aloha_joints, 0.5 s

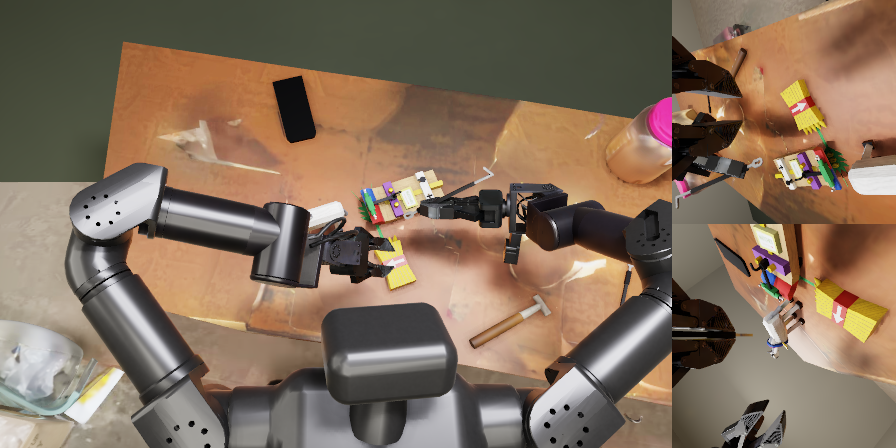R joints -100 -52 149 -86 66 12 -59, 436 -154 187, 11 97 -23, -71 24 66, 8. L joints -110 36 -115 -135 -100 -37 -9, 312 -59 222, 15 -59 -79, 97 -8 25, 28. Camera 13 58 1315, 32 -1 -95, -1 -100 1
[-1.925, 0.629, -2.004, -2.358, -1.748, -0.652, -0.148, 0.28, -1.743, -0.908, 2.600, -1.505, 1.160, 0.207, -1.024, 0.08]

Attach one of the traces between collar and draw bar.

[-1.925, 0.629, -2.004, -2.358, -1.748, -0.652, -0.148, 0.29, -1.749, -0.780, 2.588, -1.361, 1.226, 0.209, -1.051, 0.00]
